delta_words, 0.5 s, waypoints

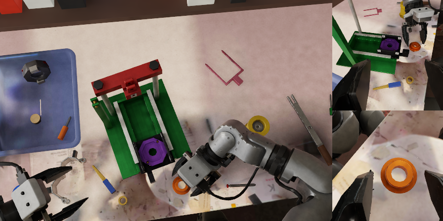R 43 874 74, -52 70 -49, -68 0 73, 57. L -170 702 55, 78 42 46, 51 0 -86, 60. Camera 899, 0 96 27, 100 0 0

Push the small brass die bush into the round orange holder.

R left 2 down 5 near 1 tipaway 0 open 1 L right 0 tipaway 0 open 1
